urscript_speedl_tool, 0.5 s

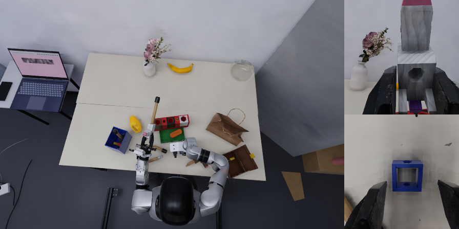R 74 1091 191, -15 99 -1, -9 0 100, 49. L -106 905 238, 22 -42 88, 93 -20 -32, 26. Camera 1124, 1 93 35, 100 -1 0

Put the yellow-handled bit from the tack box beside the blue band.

speedl(in_tool([-0.157, -0.049, -0.130, -0.17, -0.07, -0.09]), a=5) # right
rq_move(109) # right
speedl(in_tool([0.000, 0.000, 0.000, 0.00, 0.00, 0.00]), a=5) # left
rq_move(255) # left
